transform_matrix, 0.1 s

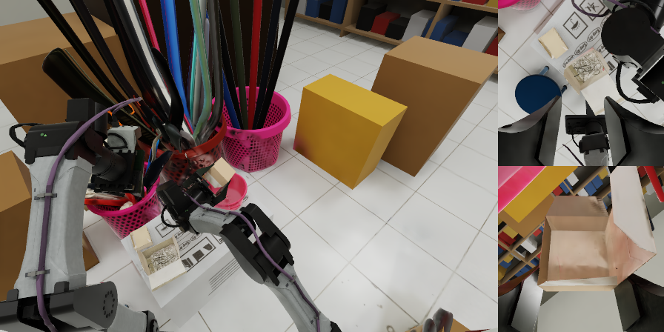R 456 82 170, 91 -38 -18, 41 69 60, 72. L 274 263 310, 47 -1 -88, -1 -100 1, 46. Camera -96 -39 796, 69 3 -72, 3 -100 0
right matrix: 0.103 0.406 0.908 0.456 0.623 0.685 -0.377 0.082 -0.776 0.604 -0.182 0.170; gripper: 0.072
left matrix: 0.880 -0.014 0.474 0.274 -0.008 -1.000 -0.014 0.263 0.474 0.008 -0.880 0.310; gripper: 0.046

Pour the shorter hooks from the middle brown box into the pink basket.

right matrix: 0.068 0.415 0.908 0.459 0.772 0.554 -0.311 0.079 -0.632 0.722 -0.283 0.178; gripper: 0.068
left matrix: 0.880 -0.014 0.475 0.274 -0.008 -1.000 -0.014 0.263 0.475 0.008 -0.880 0.311; gripper: 0.048
